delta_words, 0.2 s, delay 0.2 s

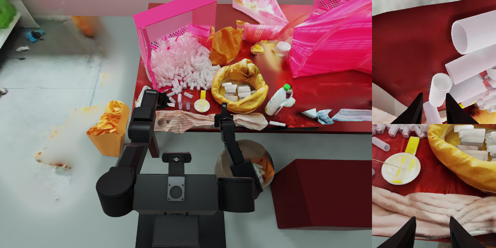R 205 1072 642, -5 65 76, 100 0 6, 38. L -112 1170 787, 46 85 27, 10 -35 93, 25. Camera 1198, 0 88 48, 100 0 0

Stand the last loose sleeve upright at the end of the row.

R right 0 open 1 L left 4 down 4 near 2 tipleft 1 close 7
